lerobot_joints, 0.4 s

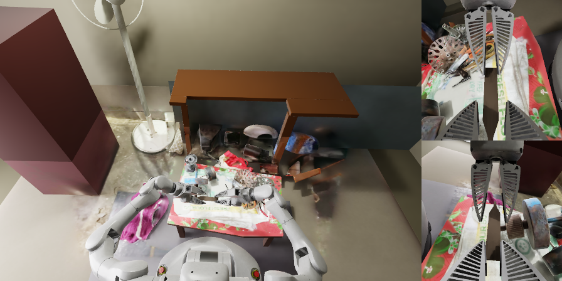R joints -29 -48 -27 -105 9 -15 64, 510 -33 150, 17 77 -62, 96 -1 26, 22. L joints 15 55 43 -110 -11 25 -61, 514 45 145, 16 -64 -75, -96 6 -26, 44. Camera -87 -20 1337, 66 3 -75, 4 -100 0
{"right_j1.pos": -29.5, "right_j2.pos": -47.5, "right_j3.pos": -26.6, "right_j4.pos": -105.0, "right_j5.pos": 8.7, "right_j6.pos": -15.4, "right_j7.pos": 64.5, "right_grip.pos": 19, "left_j1.pos": 14.7, "left_j2.pos": 55.0, "left_j3.pos": 42.7, "left_j4.pos": -110.2, "left_j5.pos": -10.9, "left_j6.pos": 24.9, "left_j7.pos": -61.2, "left_grip.pos": 37}

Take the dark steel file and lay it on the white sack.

{"right_j1.pos": -29.5, "right_j2.pos": -47.6, "right_j3.pos": -26.6, "right_j4.pos": -105.0, "right_j5.pos": 8.8, "right_j6.pos": -15.4, "right_j7.pos": 64.4, "right_grip.pos": 0, "left_j1.pos": 14.4, "left_j2.pos": 54.7, "left_j3.pos": 42.8, "left_j4.pos": -109.9, "left_j5.pos": -10.8, "left_j6.pos": 24.8, "left_j7.pos": -61.5, "left_grip.pos": 0}
